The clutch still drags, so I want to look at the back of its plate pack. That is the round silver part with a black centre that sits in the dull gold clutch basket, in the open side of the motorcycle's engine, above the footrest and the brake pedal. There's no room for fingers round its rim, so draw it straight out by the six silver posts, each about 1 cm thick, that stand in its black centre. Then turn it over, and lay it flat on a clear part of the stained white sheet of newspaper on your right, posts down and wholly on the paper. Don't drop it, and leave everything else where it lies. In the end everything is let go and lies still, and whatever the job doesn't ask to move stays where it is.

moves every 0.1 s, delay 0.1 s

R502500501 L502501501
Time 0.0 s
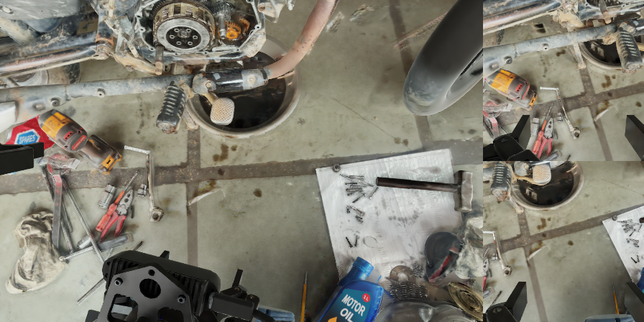C572 R482608248508587548597503477088 L409611291510588547598498481087

R505500503500498499500 L505501503
R511501506501496499500 L512504507501499499500
R515501507502494498500 L517506510502499499500
R521503509503491497474 L525509515503498498460
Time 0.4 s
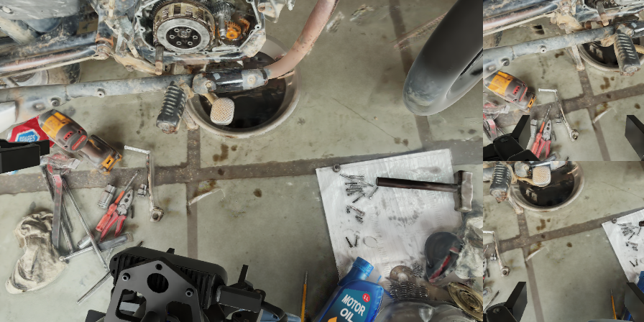C572 R486609250507587549598502482088 L413612293511587548598498482087

R524503510504488496474 L529509518504498497460
R526506510504486495475 L536512523506496496460
R524506509504486495490 L540514526508496495460
R522507508504485495500 L542515529509494494462
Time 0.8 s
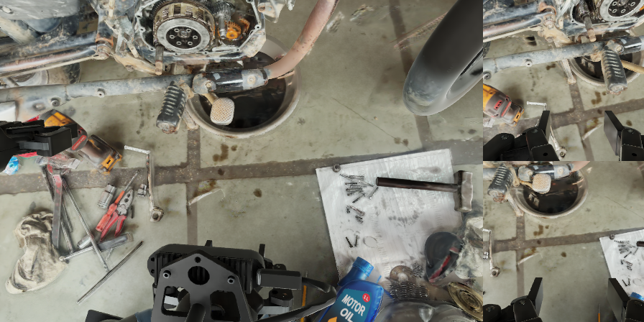C572 R494610254504584554600497498062 L425615301512583555599495486045

R522507507505485495500 L541515530510494493471
R521508506505484494500 L538514529510494493487
R520509506505484494500 L536515529511494493500
R520510506505483494500 L532514528511494493500
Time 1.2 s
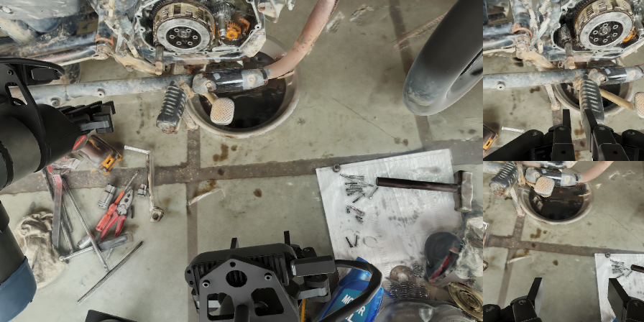C572 R502613256498580560598490517062 L440620312515574566599488492015

R520511506505482494500 L530514528511493493500
R520512505506480493500 L526513527511493493500
R519513506506479493500 L525513527511493492500
R519514506506478492500 L522513528511494492500
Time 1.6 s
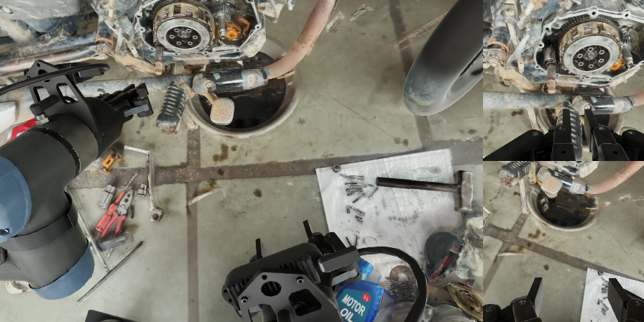C572 R509617258489576564590480540062 L450625322514561578598479498015

R519515506506478492500 L522513529511494492500
R516516505507476492500 L519514531511493493500
R514517506508476492500 L517514531511493493500
R510517507507476492500 L512514531509495494500
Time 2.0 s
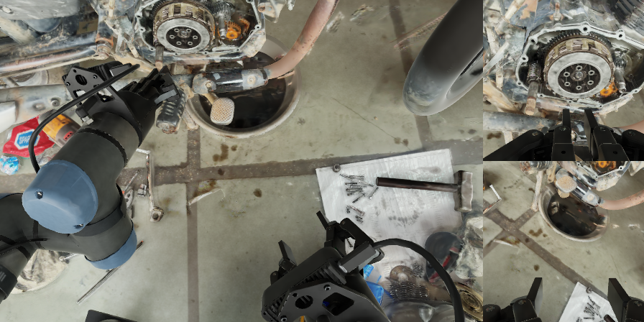C572 R515622261477572566571467562062 L457630333513548587595470503015

R507517507507478492500 L510512530508496495500
R502514507505481493500 L506510527505497497500
R498512507505484494500 L505510524502498499500
R496508506503489496500 L501506517
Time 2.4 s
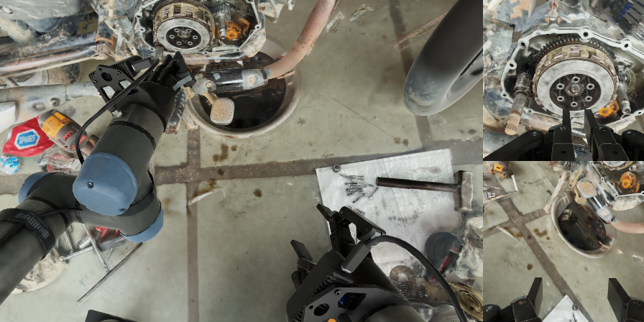C572 R516628263467570564551456574062 L460634343511541590594466504015

R495505504502493498500 L501504512
R497502502 L500501506
R498502501 L500500503
hold
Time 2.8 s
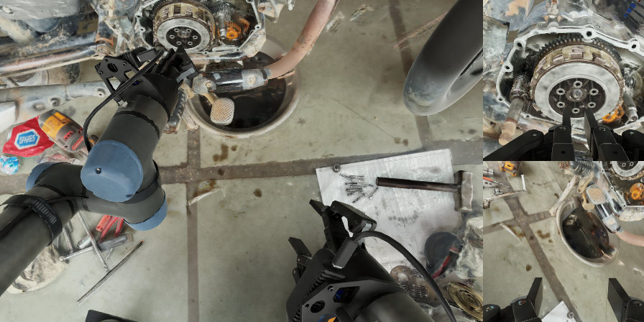C572 R515629264465569563545454576062 L460635346511542590594466504015

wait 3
L500499504
L501499508
L501500514
L501500518500500501500
L501500517
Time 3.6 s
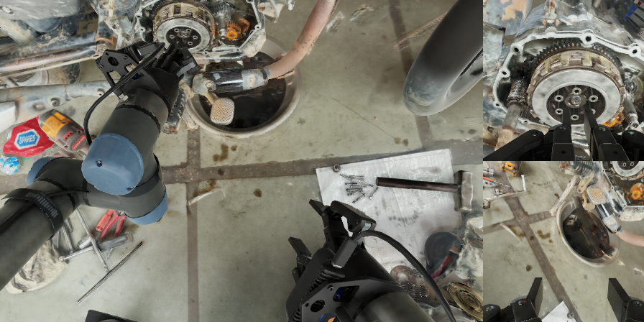C572 R515629264464569563545454576062 L460635350511541590594466504015

L500500514
L500501510
L499501510
L500501507
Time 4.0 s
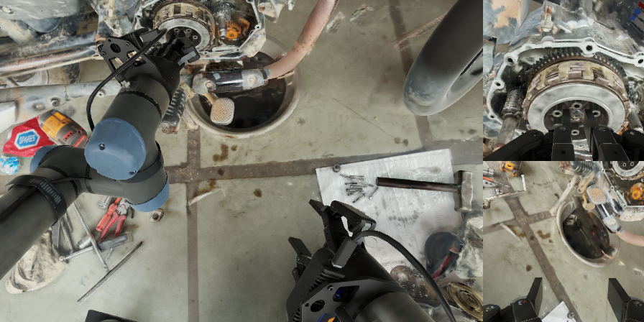C572 R515629264464569563545454576062 L460635354511541590594467504015

L500501506
L500501504
L500501503
hold
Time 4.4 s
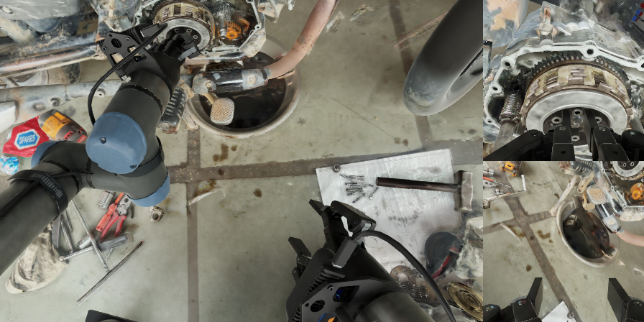C572 R515629264464569563545454576062 L460635356511541590594467504015

hold
L500501501500500500485
L500501501500500500485
L500501500500500500486
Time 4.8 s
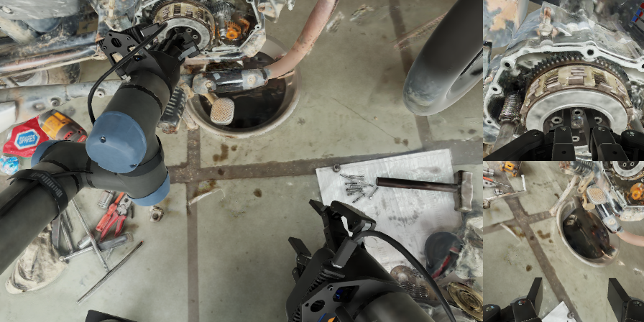C572 R515629264464569563545454576062 L460635356511541590594467504011

L500500500500500500490
L500500500500500500490
L500500500500500500490
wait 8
L500500496
L500499493
L500499487
L501499484
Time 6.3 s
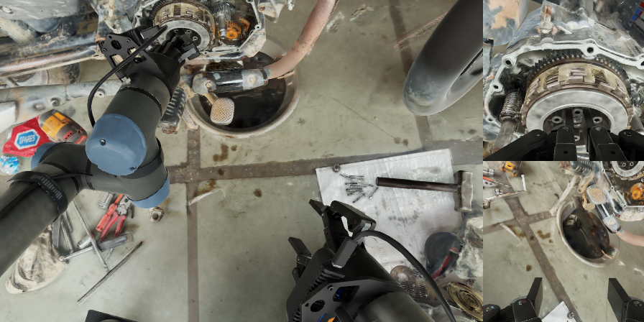C572 R515629264464569563545454576062 L460635354511542590594467504011

L501499479
L501498476
L502488477504499496490
L503478480509498493490
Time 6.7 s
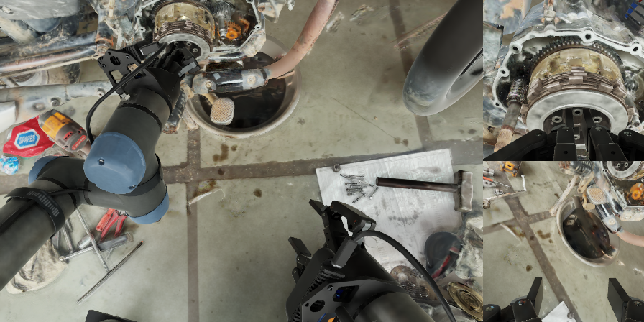C572 R515629264464569563545454576062 L461635346511541590594466504011

L506466482515499485490
L509461480518501480490
L516460476518507475490
L520463472517512474490
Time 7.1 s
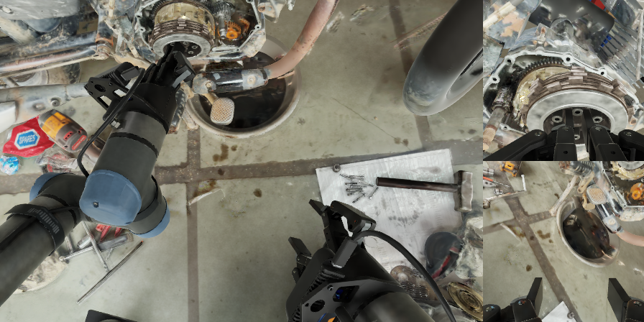C572 R515629264464569563545454576062 L464622339519518596584445494011

L525473467515517474490
L528481463514519475490
L532494458511521476490
L534501456509523476490
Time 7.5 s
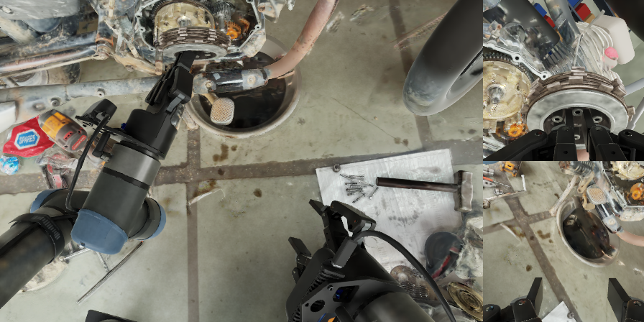C572 R515629264464569563545454576062 L474614326543491590558426466011

L536513452506524477490
L537519451505524478490
L536528449502524480490
L535531450500523482490
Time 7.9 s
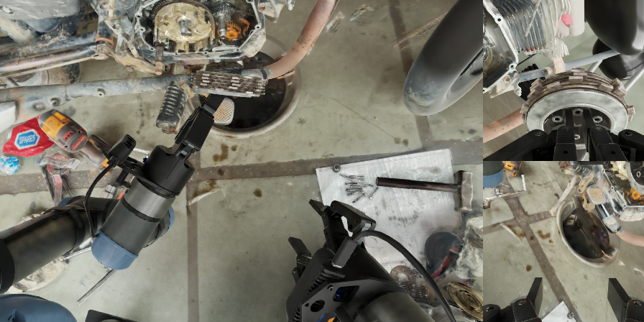C572 R515629264464569563545454576062 L487621309562470572521417448011

L531536450497522483490
L530537451496521484490
L525538453494520486490
L522537455493519487490
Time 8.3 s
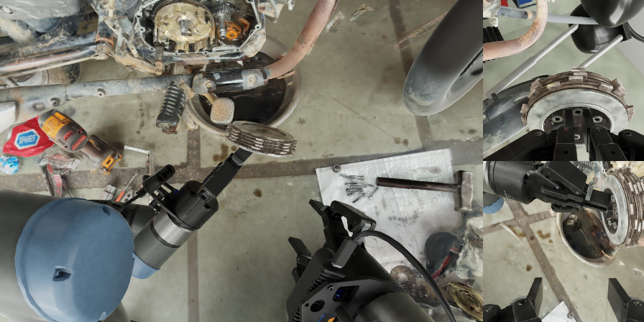C572 R515629264464569563545454576062 L499634291573459555490414450011

L515532462493516490490
L510527468493514492490
L505517480495509496490
L503512486496506497490
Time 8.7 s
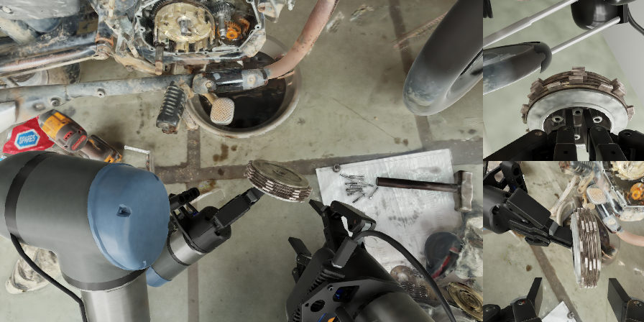C572 R515629264464569563545454576062 L503645279577456546472412462011

L501505494498502499490
L500502496
hold
hold
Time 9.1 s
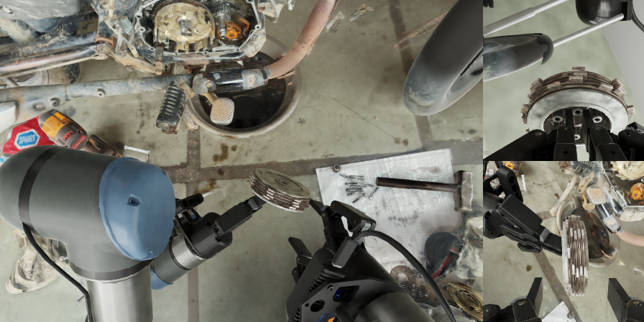C572 R515629264464569563545454576062 L503646278578456545471411464011

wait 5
R499502503
R497504506500499499500
R494511512500498498500
R491516516500497496500
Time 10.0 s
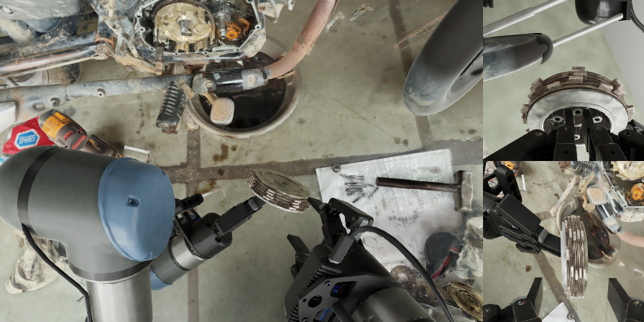C572 R514631266464570562544453577062 L503646277578456545471411464011

R490519519500498497500
R489519519
R492515515500500500484
R494511510500500500484
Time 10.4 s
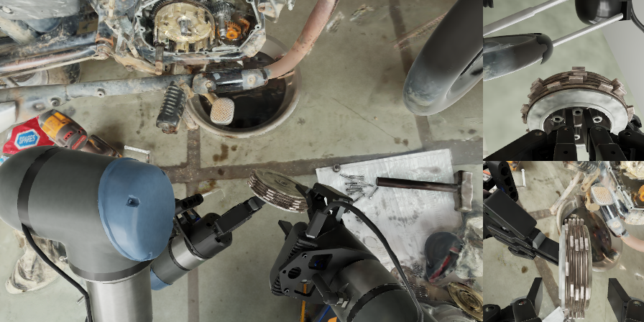C572 R510637273465570562541452578062 L503646277578456545471411464011

R498505504500500500460
R500502502500500500460
R501500500500500500460
R500500500500500500468
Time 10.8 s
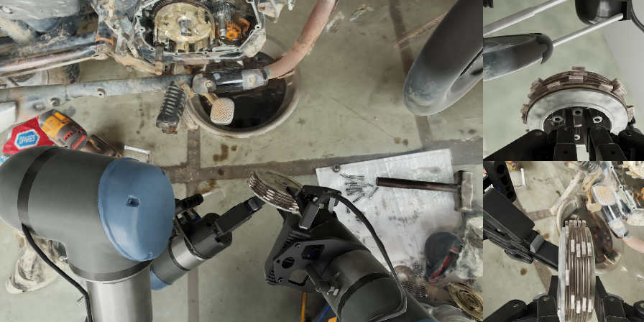C572 R510639274465570562541452578032 L503646277578456545471411464011

R500500500500500500468
R500500500500500500468
hold
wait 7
L501500500500500500514
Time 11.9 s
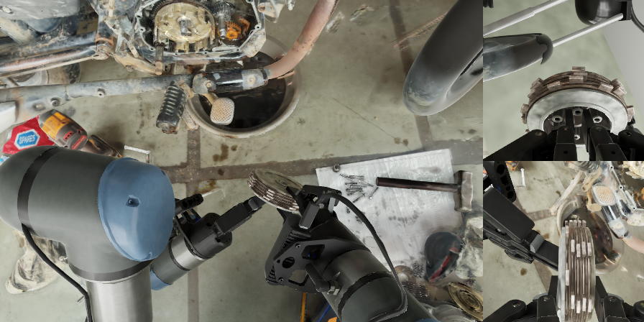C572 R510639274465570562541452578032 L503646277578456545471411464011

hold
hold
L500500500501500500493
R500500500 L500500500500500500487
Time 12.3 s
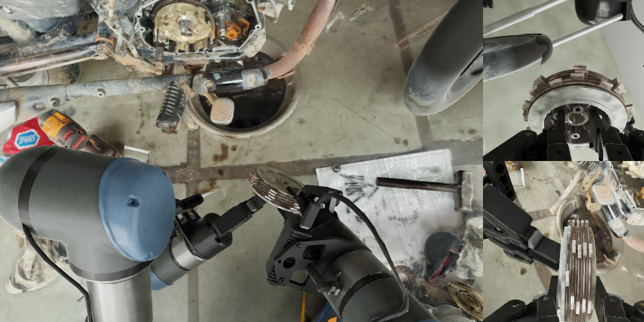C572 R510639274465571562541452578033 L503646277578456545471411464024

R500500500 L500500500500500500488
hold
hold
hold
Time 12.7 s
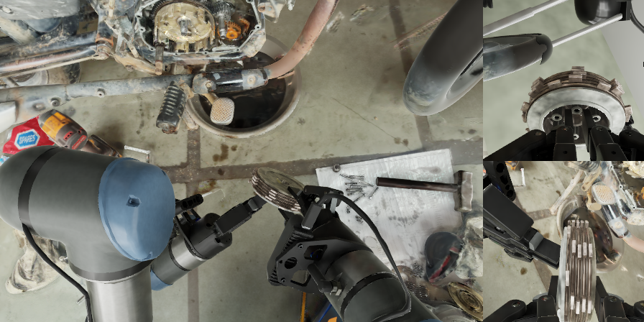C572 R510639274465570562541452578032 L503646277578456545471412464012

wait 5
L498503496
L495505493
L486508487
L478509484
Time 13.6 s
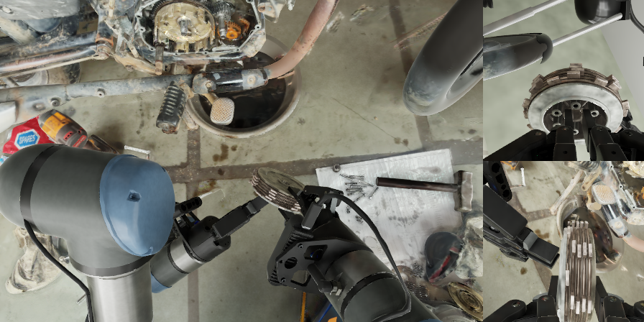C572 R510639274465570562541452578032 L501647275578456545471412464012

R504498502 L466508486
R508497504 L461506490
R520497505500504497490 L465503496
R528499505499508495490 L474501497
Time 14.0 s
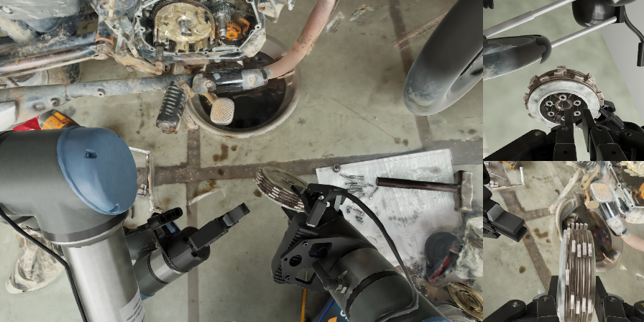C572 R513638275466571562541452578032 L488650270578456545471411464012

R544505504499515491490 L485500499500500500540
R552509504499518489490 L490500499500500500540
R561519502499522486490 L496500500500500500540
R563524502498522485490 L498499500500500500540
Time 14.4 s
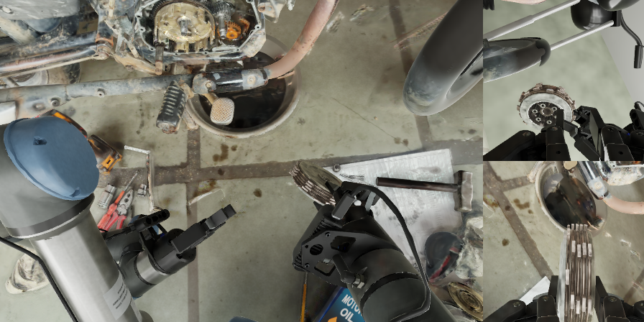C572 R531641276490575566550447568032 L484650270578456545471411464040

R564532501498523486490 L500499500500500500540
R562534501498522486490 L500499500500500500536
R558540500498522487490 L500500500500500500523
R556542500498521486490 L500500500500500500510
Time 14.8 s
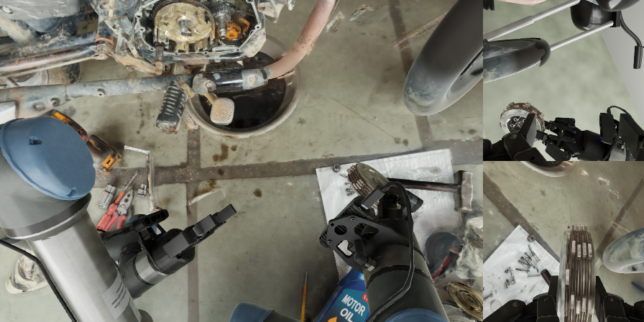C572 R554654277522575562557438554032 L484650270578456545471411464088

R552547500498520487490
R550550500498519488490
R545554501499518489490
R542555501499517489490
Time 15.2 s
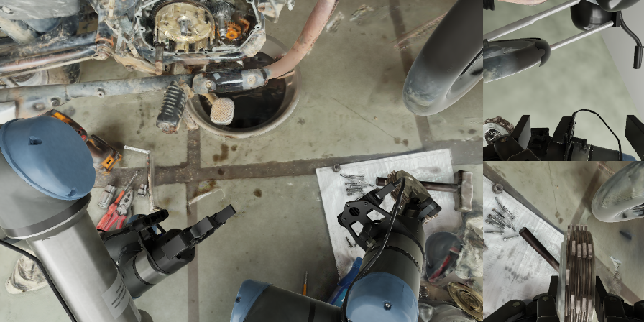C572 R573672277548571552559430541032 L484650270578456545471411464087

R537558500499515490490
R534560500498515491490
R527561500498513492490
R522560501499512492490
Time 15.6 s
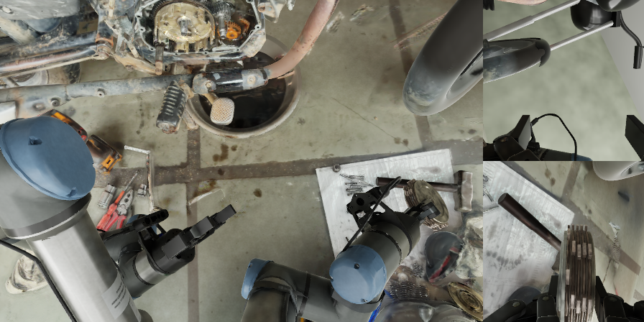C572 R586694277565565540557424531032 L484650270578456545471411464087

R514551500500507495490
R509544500500504497490
R504527500
R502520500
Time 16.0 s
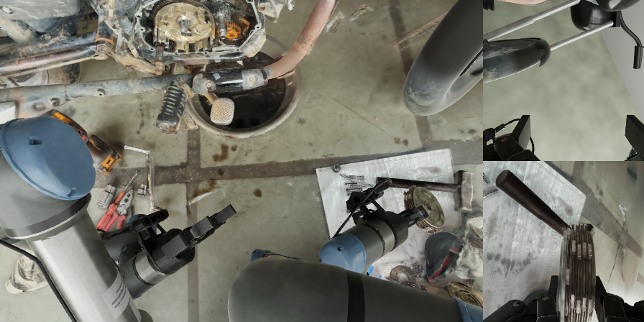C572 R590711277571561535555421528032 L484650270578456545471411464087

R501507500
R501503500
hold
hold
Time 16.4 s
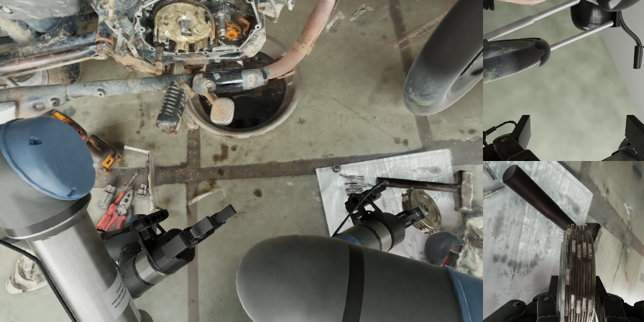C572 R590712277571561535555421527032 L484650270578456545471411464087

hold
R500503500
R499508499
R498516498
R498520497
R498521497
R499519498
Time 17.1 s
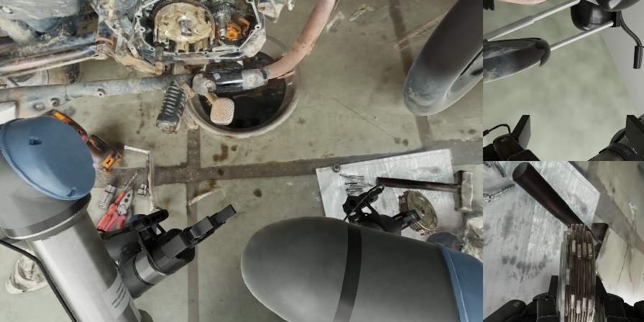C572 R589719276571561535555421527032 L484650270578456545471411464087

R499516499
R499514499
R499510499
R500508499
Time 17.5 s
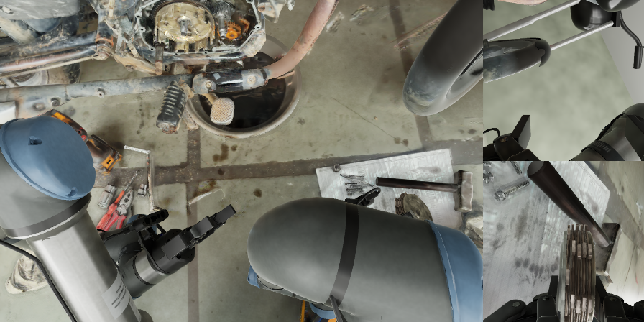C572 R589724276571561535555421527032 L484650270578456545471411464087

R499506499500500500514
R498507499500500500508
R496509498500500500517
R494512497499500501513
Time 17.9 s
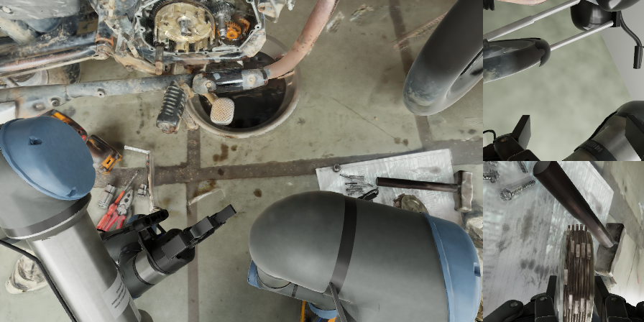C572 R589726276571561535555421527042 L484650270578456545471411464087

R493512496500500500516
R493513496500500500510
R494512496500500500509
R494511496
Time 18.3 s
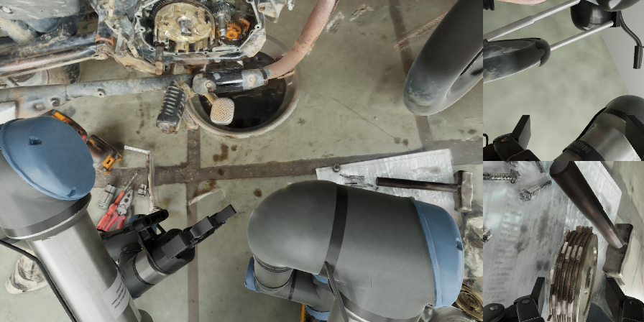C572 R586730275571561535555421527059 L484650270578456545471411464087

R496507497
R498504498
hold
hold
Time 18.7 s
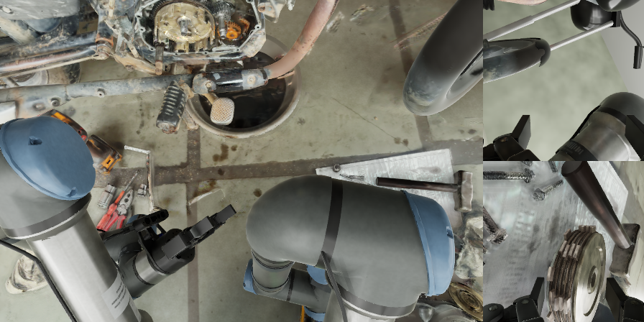C572 R585732274571561535555421527059 L484650270578456545471411464087

R496501498
R493501496
R488499494
R486497492
R485490492
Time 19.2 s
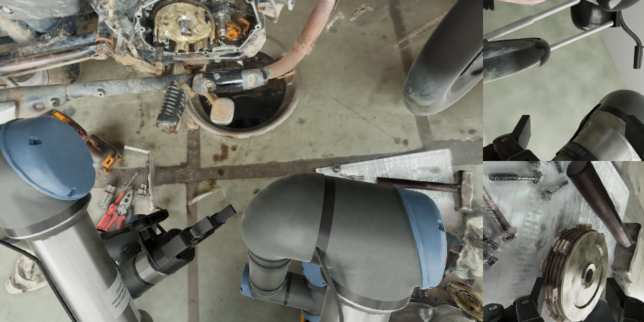C572 R582731272571561535555421527059 L484650270578456545471411464087

R486484493
R490472496
R494464498
R498458500500500500529
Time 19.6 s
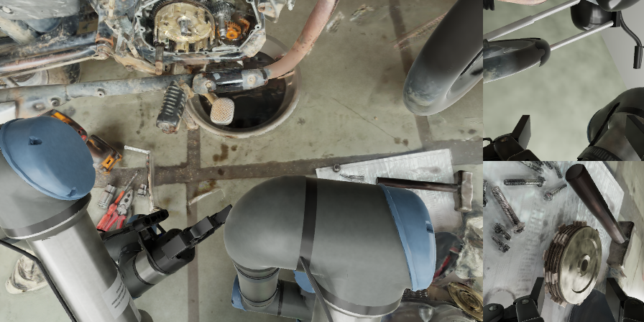C572 R578723270571562535555421527059 L484650270578456545471411464087

R499459500500500500529
R499467500500500500529
R500475500500500500517
R500488500500500500505
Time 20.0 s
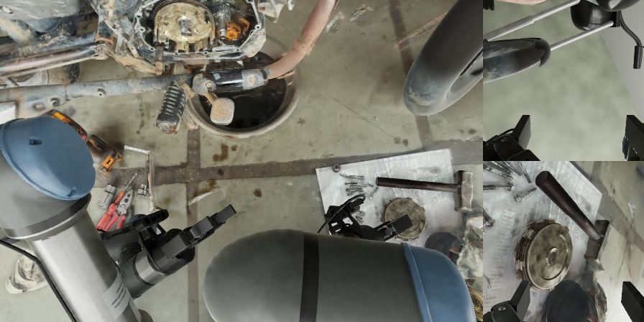C572 R578710270571562535555421527088 L484650270578456545471411464087

R500495500
hold
hold
hold
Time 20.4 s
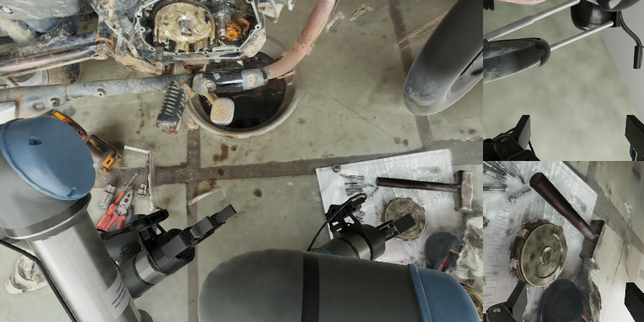C572 R578709270571561535555421527088 L484650270578456545471411464087

hold
hold
hold
hold
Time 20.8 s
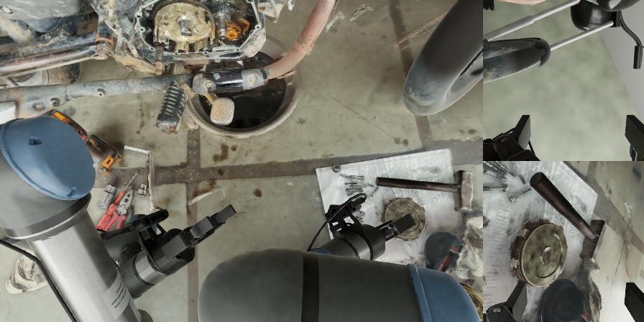C572 R578709270571561535555421527088 L484650270578456545471411464087

hold
hold
hold
hold
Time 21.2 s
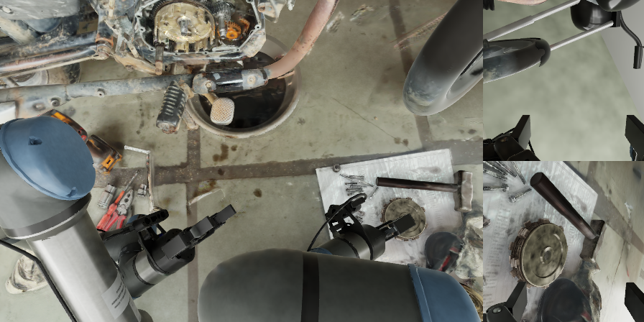C572 R578709270571561535555421527088 L484650270578456545471411464087

hold
hold
hold
hold
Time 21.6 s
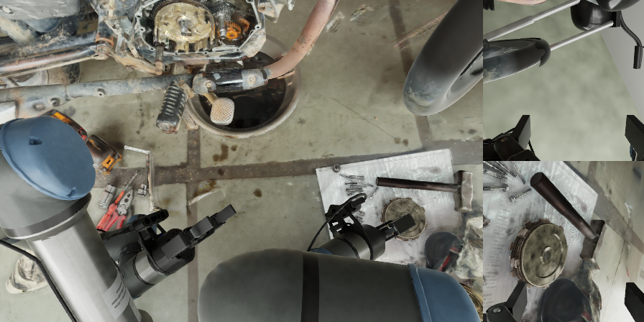C572 R578709270571561535555421527088 L484650270578456545471411464087

done
